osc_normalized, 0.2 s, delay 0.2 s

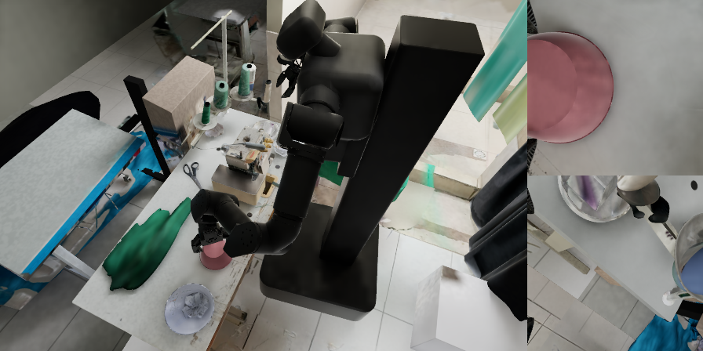R 258 -558 125, 47 27 -84, 49 -87 0, 95. L 291 353 49, 0 0 -100, -84 -55 0, 95. Camera -22 780 1197, 16 -58 -80, -96 -26 0

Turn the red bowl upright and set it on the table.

[0.000, 0.000, 0.000, 0.000, 0.000, 0.000, -1.00, 0.006, -0.001, 0.001, 0.000, 0.000, 0.000, -0.88]
